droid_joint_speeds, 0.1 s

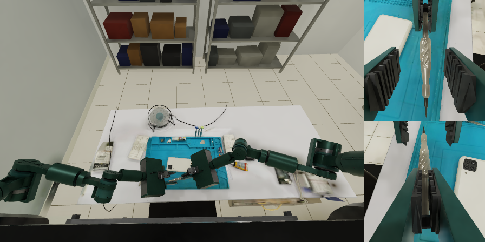R joints -74 72 35 -87 57 46 -49, 239 -13 92, -11 70 -70, 99 16 0, 7. L joints 59 67 3 -102 -6 38 -35, 232 44 99, 11 -69 -71, -99 -16 0, 40. Torso joints 16. Base. Camera 61 -1 847, 56 0 -83, -1 -100 -1

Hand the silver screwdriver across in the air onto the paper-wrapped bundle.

[0.00, 0.00, 0.00, 0.00, 0.00, 0.00, 0.00, 0.99, 0.00, 0.04, 0.01, 0.08, 0.00, -0.04, 0.00, 0.50, 0.000, 0.000, 0.000, 0.00]
